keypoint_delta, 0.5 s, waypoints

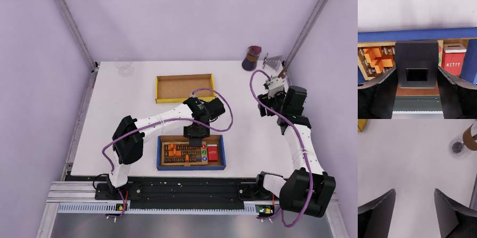R 364 785 521, -17 51 84, 93 -20 31, 57. L 55 849 397, 1 94 33, 100 0 -3, 56. Camera 966, -2 87 49, 100 2 0

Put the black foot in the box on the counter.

R531509545575446552560462495 L530519468460498513519496506
